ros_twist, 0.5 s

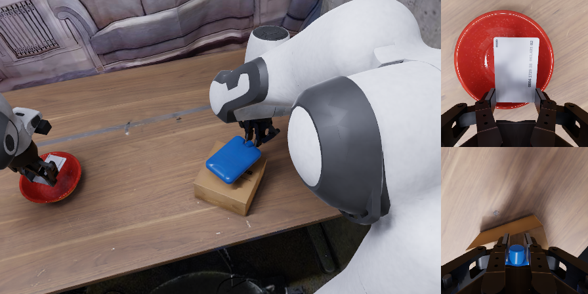R 497 -286 143, -2 3 -100, -86 -51 0, 20. L 557 272 106, -1 -1 -100, -50 -86 1, 50. Camera -16 -42 889, 56 -17 -81, -28 -96 0

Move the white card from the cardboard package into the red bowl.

right_twist: {linear: {x: 0.000, y: 0.011, z: -0.004}, angular: {x: 0.00, y: 0.01, z: -0.01}}
right_gripper: {position: 0.000}
left_twist: {linear: {x: 0.005, y: 0.011, z: -0.006}, angular: {x: 0.00, y: 0.00, z: 0.00}}
left_gripper: {position: 0.010}
